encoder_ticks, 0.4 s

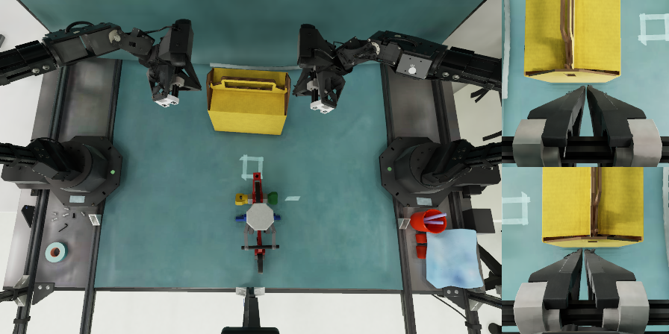R joints -34 -9 30 25 44 -45, 169 -118 181, 2 53 -85, 100 -6 -1, 0. L joints 40 -11 31 -30 48 59, 177 134 189, -2 -55 -83, -100 6 -1, 0. Camera -152 -1 784, 21 0 -98, 0 -100 0
1658,1940,2391,2327,2548,1533,0,2505,1918,2400,1707,2594,2718,0

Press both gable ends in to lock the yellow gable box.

1704,1983,2341,2292,2532,1603,0,2467,1973,2358,1716,2566,2685,0
